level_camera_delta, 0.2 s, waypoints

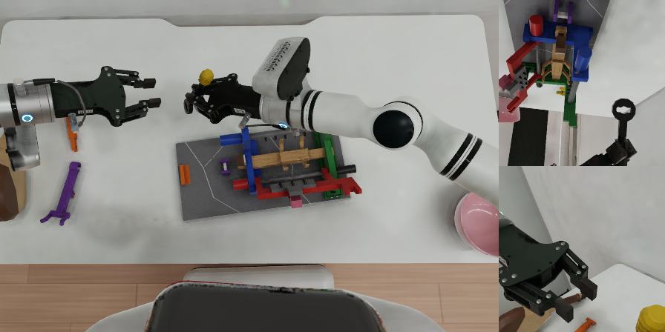R -98 601 257, -86 41 30, 43 27 86, 15. L -169 562 242, 87 43 26, -29 2 96, 28. Camera 861, -2 98 22, 100 2 0

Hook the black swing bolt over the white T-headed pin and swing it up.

R525454507512502499485 L500502499499500501499
